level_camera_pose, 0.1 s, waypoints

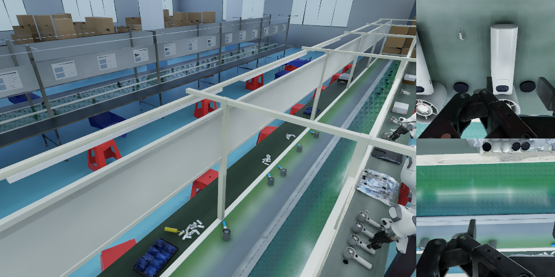R 1542 1057 1830, -36 89 27, -64 -2 -77, 88. L 1039 1375 1048, -31 91 28, -65 1 -76, 56. Camera 1449, 0 49 87, 100 0 0
R885764708464589527436498423088 L760844512469591528435501424056

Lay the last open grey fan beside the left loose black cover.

L759828512479592533432511428056
